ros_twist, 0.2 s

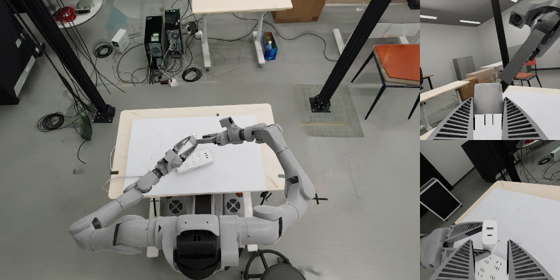R 525 -2 182, 21 82 -53, 69 -51 -52, 54. L 525 51 156, 73 -68 -5, -68 -71 -20, 47. Camera -150 -44 1375, 49 0 -87, -2 -100 -1

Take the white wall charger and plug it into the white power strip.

right_twist: {linear: {x: 0.011, y: 0.062, z: -0.036}, angular: {x: -0.04, y: 0.00, z: 0.03}}
right_gripper: {position: 0.056}
left_twist: {linear: {x: 0.000, y: 0.000, z: 0.000}, angular: {x: 0.00, y: 0.00, z: 0.00}}
left_gripper: {position: 0.003}
